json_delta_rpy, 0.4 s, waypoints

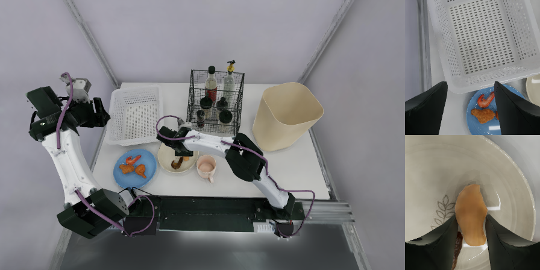R 262 110 22, 47 0 -88, 1 -100 0, 32. L 285 412 290, 83 -6 -56, -7 -100 0, 56. Camera -123 10 837, 51 2 -86, 2 -100 -1

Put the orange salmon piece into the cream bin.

{"right": {"position": {"x": 0.6, "y": -30.0, "z": 80.0}, "rotation": {"roll": -0.5, "pitch": 0.0, "yaw": 0.0}, "grip": 0.00}, "left": {"position": {"x": -0.3, "y": -0.7, "z": -0.6}, "rotation": {"roll": 0.1, "pitch": 0.0, "yaw": -0.5}}}
